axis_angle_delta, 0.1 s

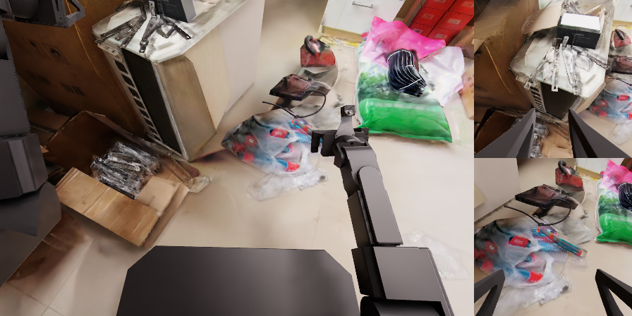R 611 -267 384, 84 -8 -53, 0 -99 14, 99. L 655 343 680, 82 -10 -57, -13 -99 -1, 36. Base. Camera 220 23 888, 51 -1 -86, 2 -100 2

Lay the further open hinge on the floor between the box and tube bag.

left position: 0.0 0.0 0.0; gripper: 3.6
base: 0.3 0.9 -1.1
